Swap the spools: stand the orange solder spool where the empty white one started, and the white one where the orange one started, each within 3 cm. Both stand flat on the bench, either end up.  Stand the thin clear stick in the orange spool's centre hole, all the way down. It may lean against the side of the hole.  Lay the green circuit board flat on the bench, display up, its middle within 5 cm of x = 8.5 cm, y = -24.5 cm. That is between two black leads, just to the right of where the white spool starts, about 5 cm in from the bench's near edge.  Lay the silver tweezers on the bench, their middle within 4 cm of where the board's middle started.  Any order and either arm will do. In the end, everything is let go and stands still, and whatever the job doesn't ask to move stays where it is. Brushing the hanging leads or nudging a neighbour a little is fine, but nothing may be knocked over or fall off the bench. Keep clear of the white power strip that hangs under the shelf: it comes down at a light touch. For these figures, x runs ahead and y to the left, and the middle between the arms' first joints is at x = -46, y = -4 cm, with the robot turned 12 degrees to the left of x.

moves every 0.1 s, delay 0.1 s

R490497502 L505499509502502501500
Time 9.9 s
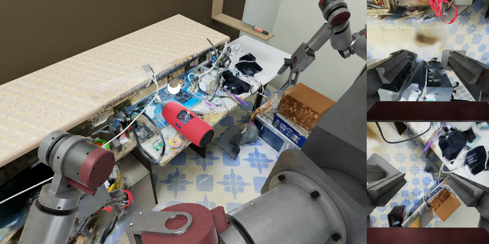C547 R610673475476595521508481598083e669630481 L446673312498600500572501570082e436626268

R478494503 L508499515504504503500
R456490505498501503500 L517497531508507505500e497491509
R442488506496501504500e453493508 L523496542511509506500e497489515
R432489501494502505500e450491505 L525494549513511507500
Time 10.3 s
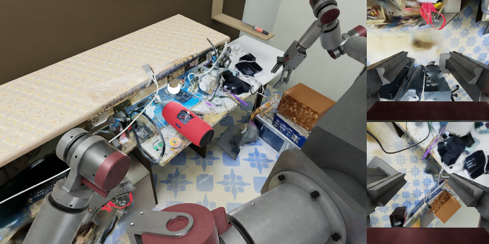C547 R597672477476595518510484598083e657631482 L452672325493599513578498563082e437625274

R428490498493503506500 L529494554514512508500
R428492485493503506500 L531494556514512508500
R431494476492503506500 L531494557515512508500e521518539
R441495465494502505500 L531495557515512508500e546544548
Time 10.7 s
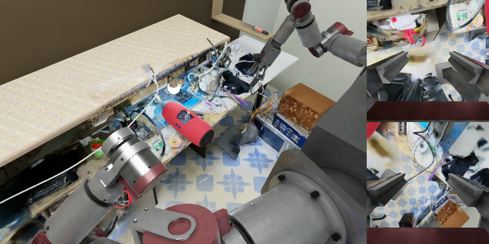C547 R569670473470595509515495599083e637630480 L464668349485592536587495549082e443629287

R451495458495501504500 L535497555514512507500e556549542
R466495464497499503500e464505479 L539498554514511505500e535526521
R480495474e474505482 L536497555514512506500
R491497485 L528497550513511507500
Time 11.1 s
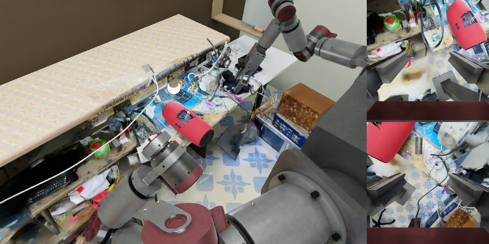C547 R555669460468594506517499599083e624631474 L478665374485580558595495531082e456641300

R495498494 L525497545512509507500
R497498498 L518499531508506505500
R498497498 L511500520505504503500
R499497498 L504501508502502502500e507507499
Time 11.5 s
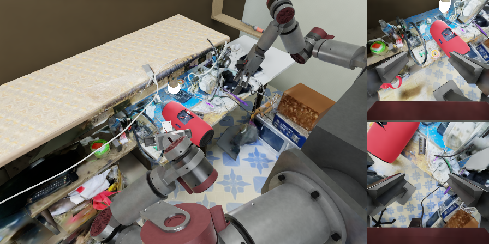C547 R555669459468594506516499599083e621631472 L486663389486570570598498522082e459643300

R498497499e497502496 L500503501e506506499
R498498499e497502496 L500503498
R500500498 L499502498
L499502499
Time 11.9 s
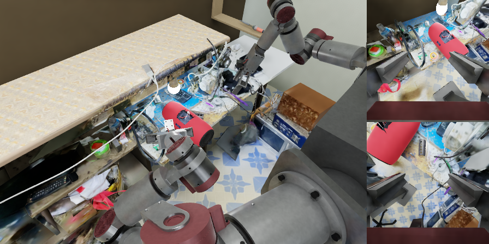C547 R554668459467594506517500599083e621632471 L486663389486570571598499521082e460644300

L498503499
L499502499
hold
hold
hold
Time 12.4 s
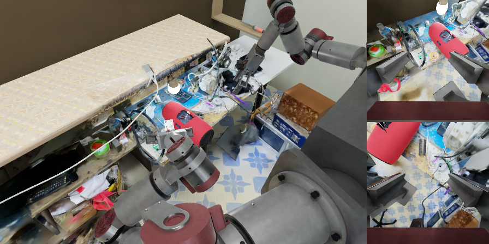C547 R554668459467594505517500599083e621632471 L486664389486570570598499521082e458644296

R496507505500505500500 L491506501501506500500
R493514510500510500500 L483512502502511499500
R489528518500519500486 L471522501503514498489
R485538525500525500486 L467527502505518498489
R484546527500528499484 L463533501505518498485
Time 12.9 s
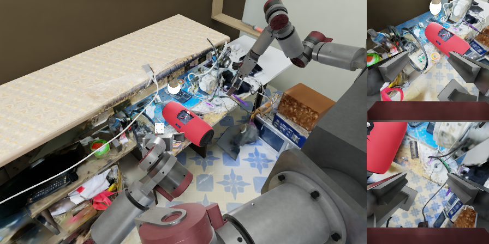C547 R549681468470594516547500588069e621638467 L477672392507564576600499491071e449642275

R484549527500530499493e493523474 L463534502505517498491
R488542520501522500500e493521475 L469531503504515497487
R491535511500514500500 L473526504504512497491
R494524507500507500500 L479522506504510497495e496495501
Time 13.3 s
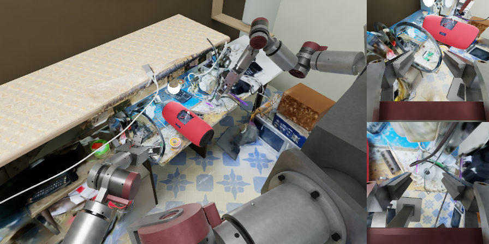C547 R544695476476594524569499572064e620643461 L466683393525559577595500470058e444638263

R496516504 L483521507504509496500
R498508501 L492523510505510496500
R500503500e498504493 L497525513505510496500
Re497504492 L509526518505508495500
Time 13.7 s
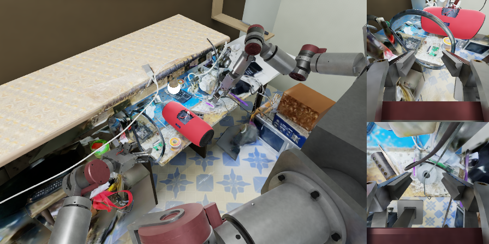C547 R543699477476594525571499571064e620645459 L460695396537554575589502455057e445640268

L519526522505507495500
L518520517503504497500
L513511513
L506505506
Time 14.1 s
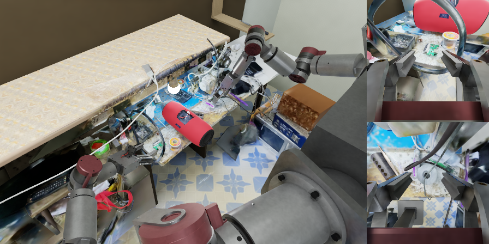C547 R543700477476594525571499570064e620646458 L466703402544549575586500450057e450645278

L503501502
hold
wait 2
R499505501499498499500 L502507502499504501500
R497510501499496499500 L505513504498507502500
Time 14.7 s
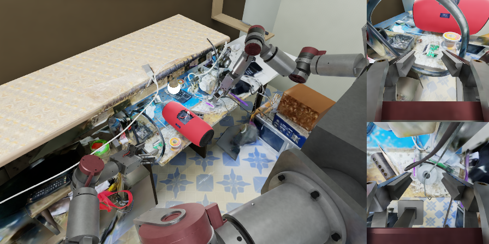C547 R543701477477594524570499571064e620646458 L466705403545550574585501448057e452645281

R496514503 L511509513498504501500
R496516504 L514505520
R498510502500500500473 L513504517
R500503501500500500473 L510503513
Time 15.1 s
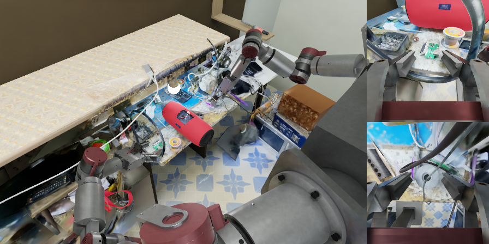C547 R542706478476594523569499573054e621647457 L471708409547551572583500445057e453645289

R500500500500500500483e499503494 L505502506500500500463
R500500500500500500489e499503494 L502500502501500500463
R500501498500500500489 L500500500501500500474
R500500499500500500489 L500500500500500499476
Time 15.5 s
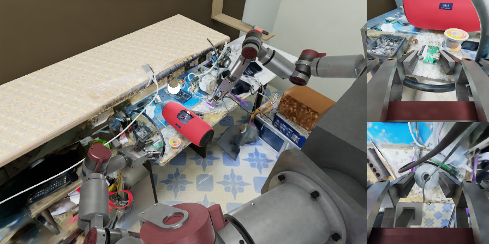C547 R541706478476594524568499573048e620648456 L472709410547551572583502444045e455645291

L500500500500500499476
L500500501500500500476
hold
hold
